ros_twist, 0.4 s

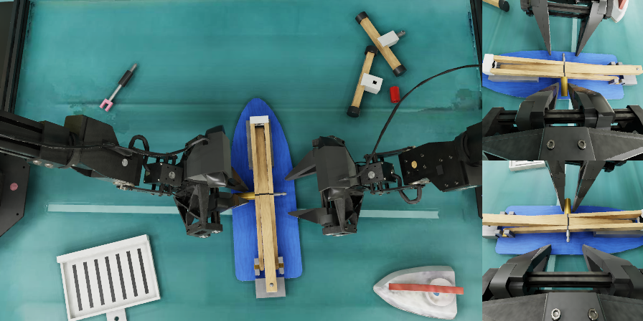R -5 -71 20, -6 78 -63, 100 7 -1, 49. L -7 14 32, -4 -75 -66, -99 -6 14, 12. Camera -164 5 799, 27 1 -96, 0 -100 -1

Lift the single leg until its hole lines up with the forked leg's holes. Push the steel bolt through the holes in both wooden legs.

right_twist: {linear: {x: 0.004, y: -0.004, z: 0.031}, angular: {x: 0.00, y: -0.02, z: -0.01}}
right_gripper: {position: 0.050}
left_twist: {linear: {x: -0.001, y: -0.001, z: 0.000}, angular: {x: 0.00, y: 0.00, z: 0.00}}
left_gripper: {position: 0.000}
